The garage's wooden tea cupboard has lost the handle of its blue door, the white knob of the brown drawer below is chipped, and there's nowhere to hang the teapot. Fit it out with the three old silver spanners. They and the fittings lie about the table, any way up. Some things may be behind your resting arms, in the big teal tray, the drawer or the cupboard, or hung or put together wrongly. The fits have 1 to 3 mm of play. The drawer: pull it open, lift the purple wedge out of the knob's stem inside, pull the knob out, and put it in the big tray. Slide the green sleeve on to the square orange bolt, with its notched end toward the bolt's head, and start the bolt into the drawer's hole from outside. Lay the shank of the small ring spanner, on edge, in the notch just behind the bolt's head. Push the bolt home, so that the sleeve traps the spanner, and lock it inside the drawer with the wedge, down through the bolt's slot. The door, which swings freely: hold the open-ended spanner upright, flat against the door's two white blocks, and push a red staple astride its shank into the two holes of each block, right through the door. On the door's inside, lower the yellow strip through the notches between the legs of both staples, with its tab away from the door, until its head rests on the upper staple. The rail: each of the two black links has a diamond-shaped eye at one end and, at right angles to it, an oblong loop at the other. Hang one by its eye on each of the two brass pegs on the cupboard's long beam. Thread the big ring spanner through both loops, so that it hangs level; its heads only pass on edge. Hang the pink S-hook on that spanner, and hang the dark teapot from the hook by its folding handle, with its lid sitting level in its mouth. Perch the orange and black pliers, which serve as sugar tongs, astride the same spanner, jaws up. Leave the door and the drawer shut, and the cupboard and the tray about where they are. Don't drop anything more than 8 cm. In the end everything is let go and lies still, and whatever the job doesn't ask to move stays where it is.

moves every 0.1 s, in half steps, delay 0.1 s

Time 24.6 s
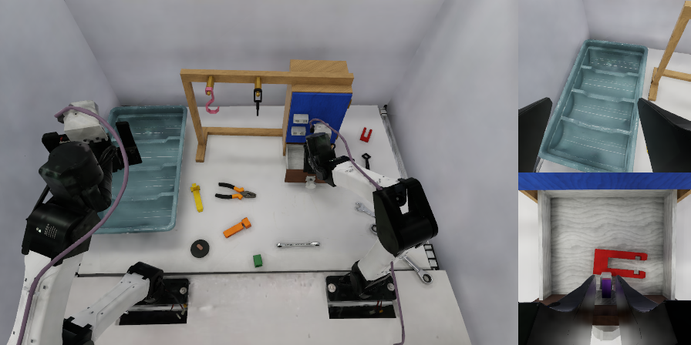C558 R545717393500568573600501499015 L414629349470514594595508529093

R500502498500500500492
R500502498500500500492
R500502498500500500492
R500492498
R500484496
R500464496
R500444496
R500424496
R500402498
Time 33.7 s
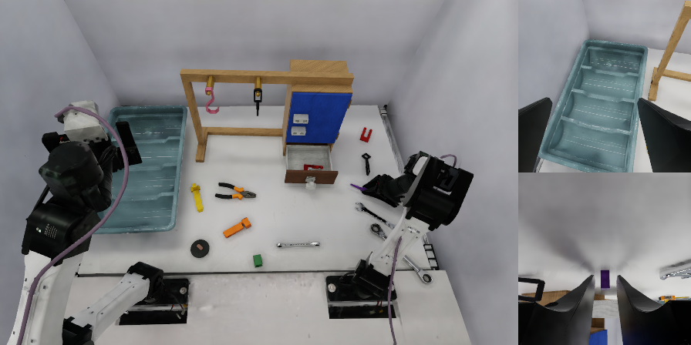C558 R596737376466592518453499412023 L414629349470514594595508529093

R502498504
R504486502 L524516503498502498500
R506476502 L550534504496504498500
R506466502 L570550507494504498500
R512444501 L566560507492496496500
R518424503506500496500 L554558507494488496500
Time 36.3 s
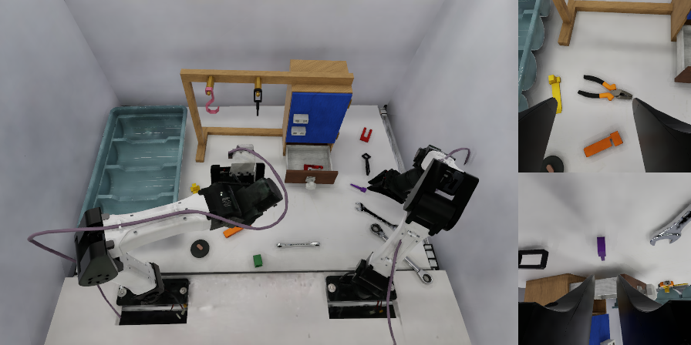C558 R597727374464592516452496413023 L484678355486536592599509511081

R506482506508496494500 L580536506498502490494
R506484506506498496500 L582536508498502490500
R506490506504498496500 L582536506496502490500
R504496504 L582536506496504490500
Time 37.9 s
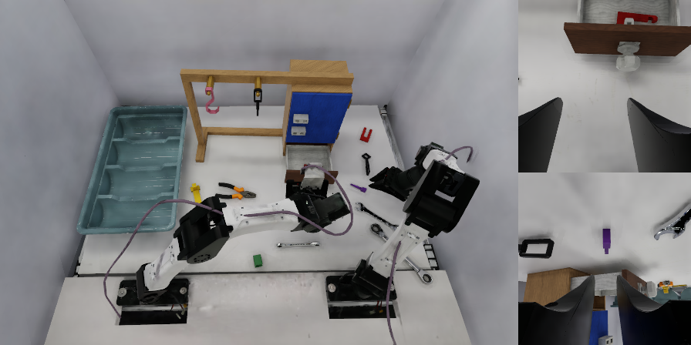C558 R598724375466592518453500412023 L535710360499547588600500501070

L546530502
L534524500496502502500
L518514497
L508512504
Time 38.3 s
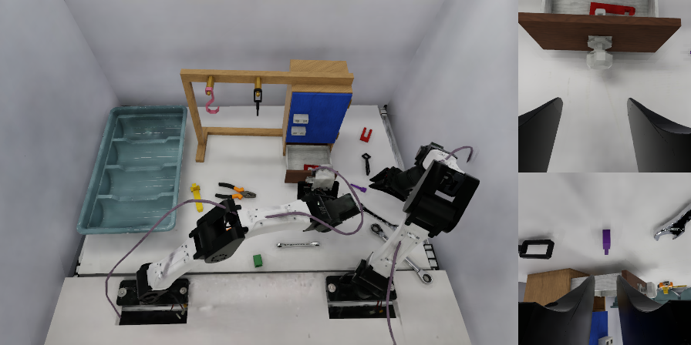C558 R598724375466592518453500412023 L543715361502549587600497499070

L500508508
L501506514
L499508516
L501506518
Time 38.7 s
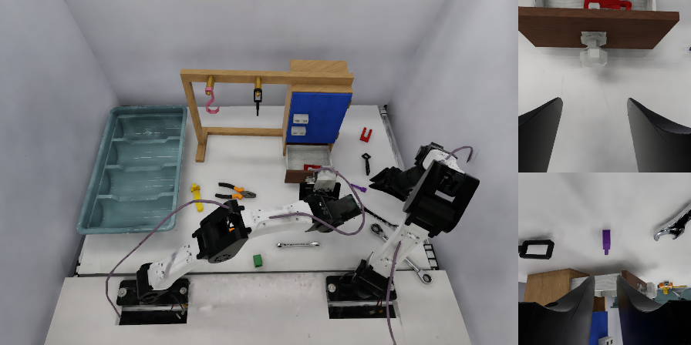C558 R598724375466592518453500412023 L545718361502550586600498499070

L499504522
L497502528
L495500524
L495496520
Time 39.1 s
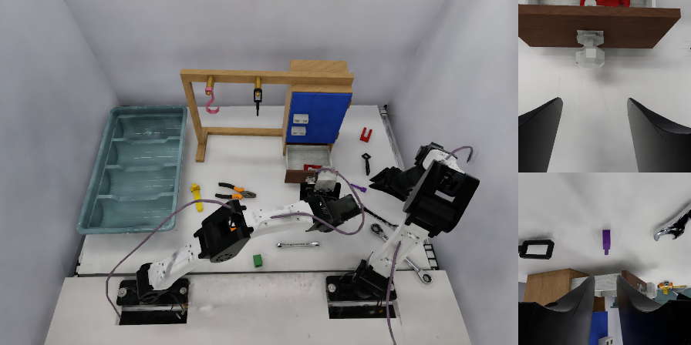C558 R598724375466592518453500412023 L545720363503551586600498498070

L497494514
L497494512
L496494510
L494494510
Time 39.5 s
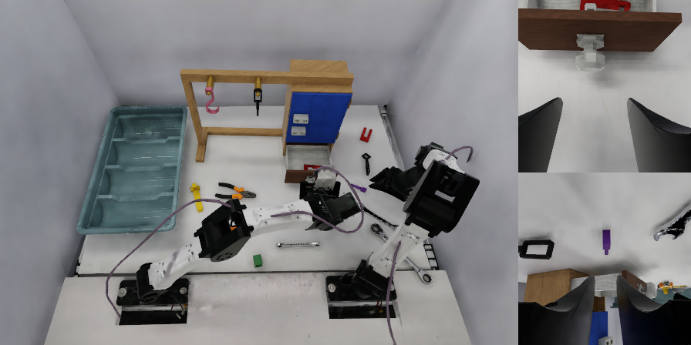C558 R598724375466592518453500412023 L546720363503550586600497498070

L494494510
L494496510
L494494510
L494494510
L494494510
L494494510
L494494510
L494496510
L492498508
L492498508
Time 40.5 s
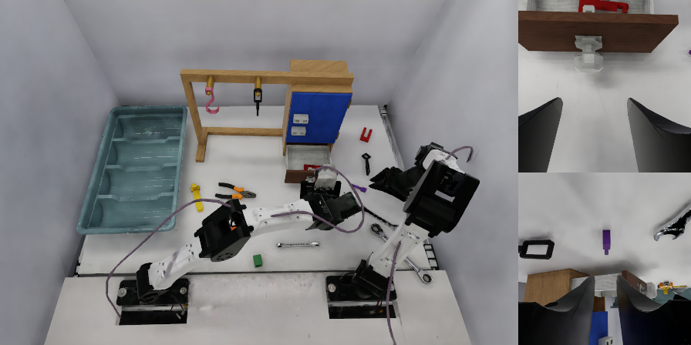C558 R598724375466592518453500412023 L546719364503550586600497498070

L492498508
L492498508
L492498508
L490498508
L492498508
L490498508
L490498508
L490498508
L490498508
L489504519500500504486
L487506527500498504486
L487510531500498502489
L491512524
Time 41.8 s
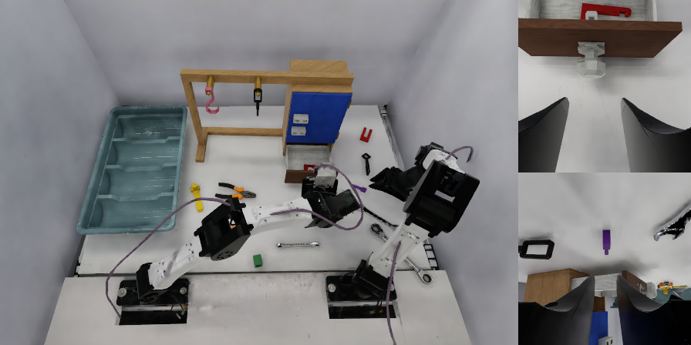C558 R598724375466592518453500412023 L545719366502550587600498499056

L497516518
L499520514
L499522512
L497522514
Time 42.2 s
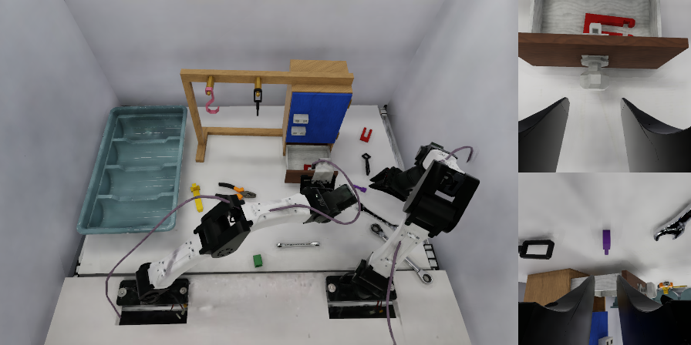C558 R598724375466592518453500412023 L544720370502550587600497500056

L497518512
L496516506
L498514502
L498512498
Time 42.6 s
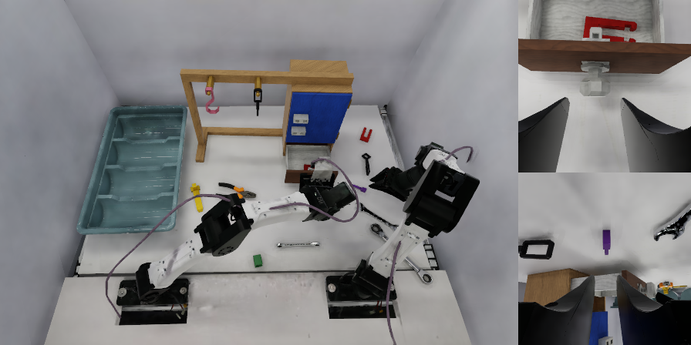C558 R598724375466592518453500412023 L544721371502550587600498500056

L498512498
L498512498
L498512498
L498512498
L498512498
L498512498
L498512498
L498510498
L496510498
L496508498
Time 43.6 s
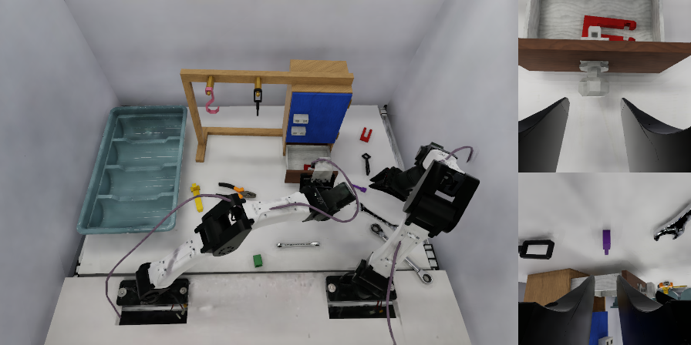C558 R598724375466592518453500412023 L545721372502550587600498499056

L496506498
L496506498
L496506498
L496506498
L496506498
L496506498
L496506498
L496506498
L496506498
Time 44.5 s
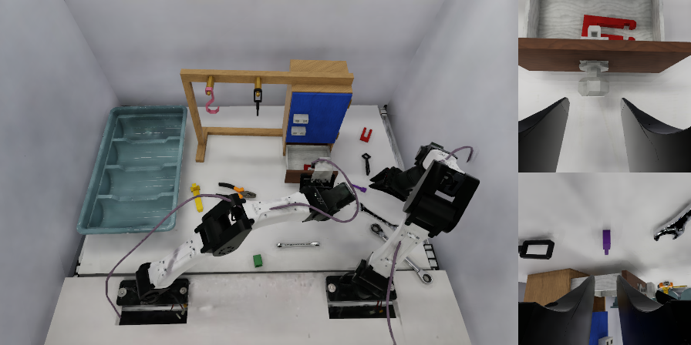C558 R598724375466592518453500412023 L545722371502550587600498499056

L498504498
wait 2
L500504508
L499508516
L499510520
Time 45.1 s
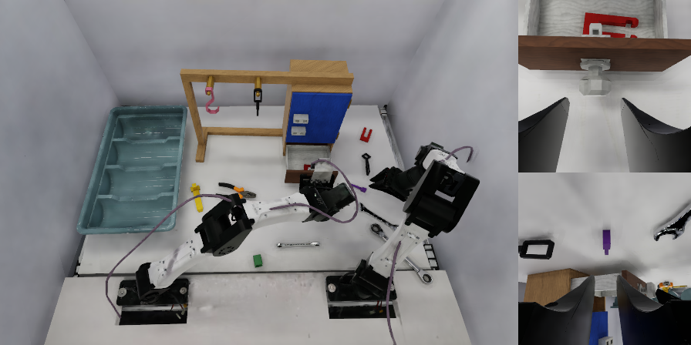C558 R598724375466592518453500412023 L544723371502550586600499499056

L501506522
L503502520
L507500518
L509498518
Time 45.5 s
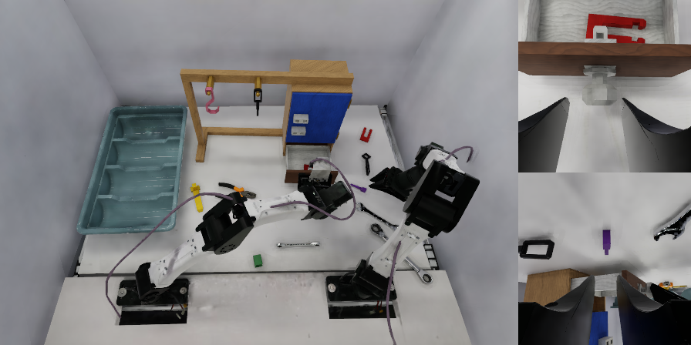C558 R598724375466592518453500412023 L543725374500551586600500499056

L509496520
L511490516
L511486514504500494500
L512482509504502494500
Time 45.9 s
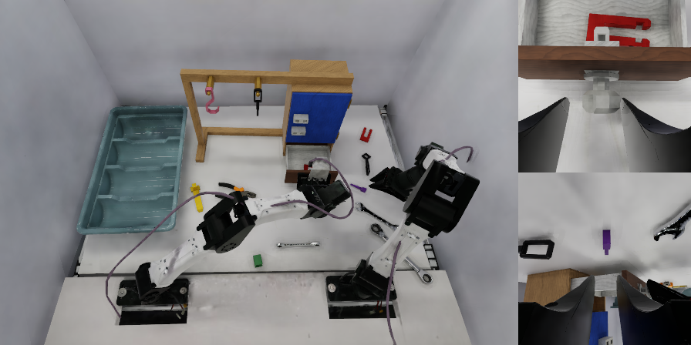C558 R598724375466592518453500412023 L542728376500551586600502499056

L514478507504502494500
L512480505504500494500
L510480506504500494500
L510480506504500494500
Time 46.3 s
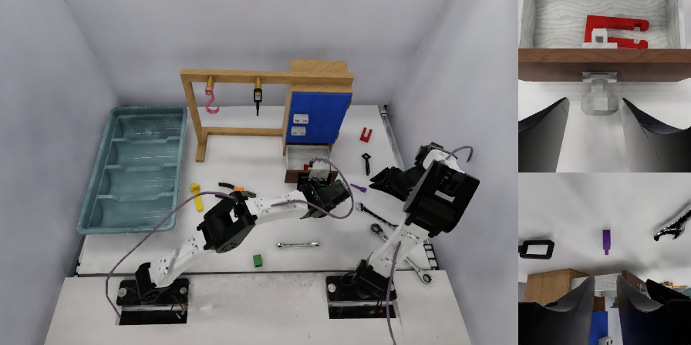C558 R598724375466592518453500412023 L543728376501551586600501499056

L508482506504500494500
L508482504
L508482504
L506484504
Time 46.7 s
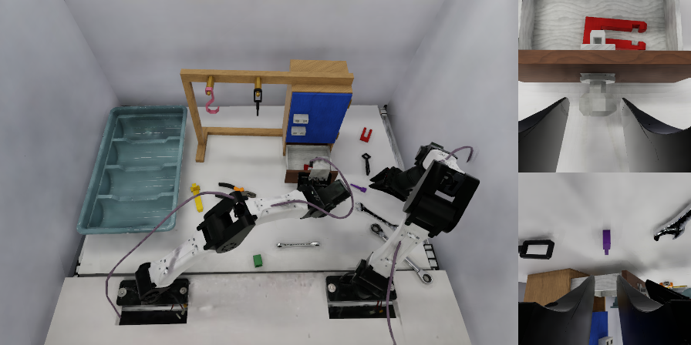C558 R598724375466592518453500412023 L543727376501551586600501498056

L506484504
L506484504
L506484504
L506484504
L506484504
L506484504
L506484504
L506484502
L504484502
L504484502
L504484502
L504486502
L504486502
L504486502
L504486502
L502486502506500498500
L502486502506500498500
L502486500
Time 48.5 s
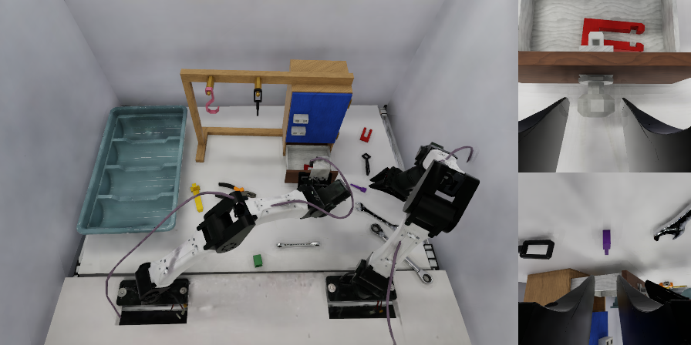C558 R598724375466592518453500412023 L544727377502550587600499498056

L498490498
L496492496
L494492496
L494492496
L494492496
L494492496
L494492496
L494492496
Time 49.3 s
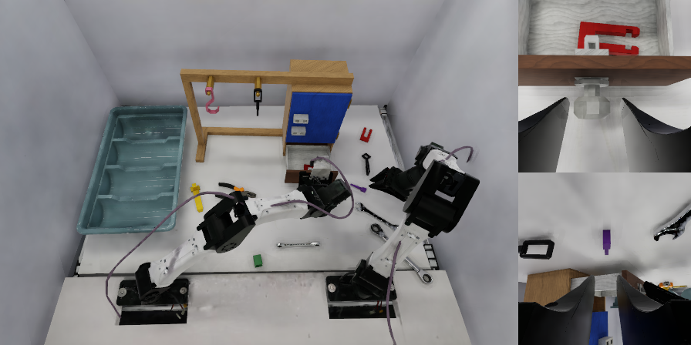C558 R598724375466592518453500412023 L545727377503549587600498498056

L496490498
L498486500
L500484500
L500484500
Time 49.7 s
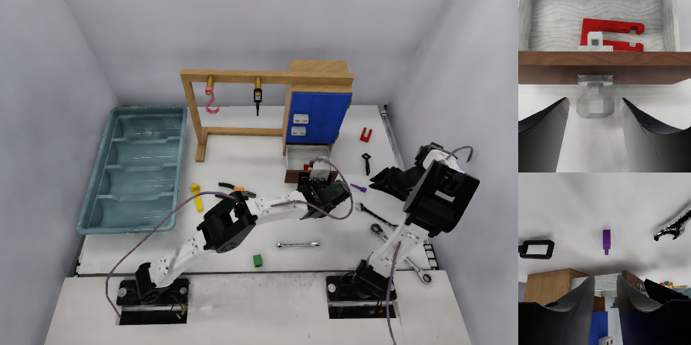C558 R598724375466592518453500412023 L544728377502549587600500498056

L500484500
L500484500
L500484500
L500484500
L500484500
L500484500
L500484500
L500484500
L500486502
L500488502
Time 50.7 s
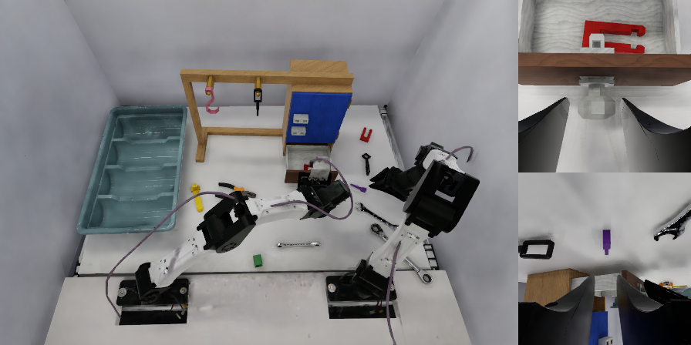C558 R598724375466592518453500412023 L544727377501549587600500499056

L500490500
L500494500
L502492500
L500492500
L502492500
L502492500500500498460
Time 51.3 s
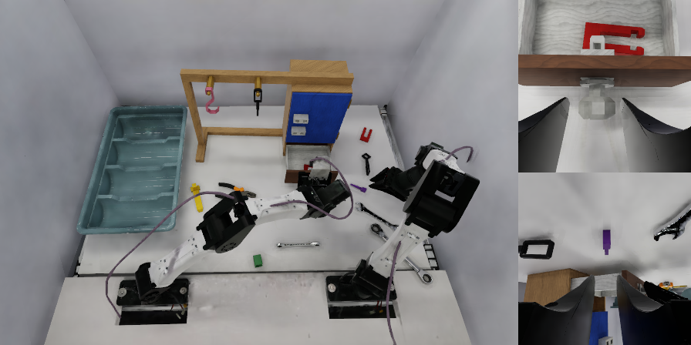C558 R598724375466592518453500412023 L544727377501548588600500499056

L500494500500500498460
L500494500500500498460
L498492498500500500466
L498494498500500500466
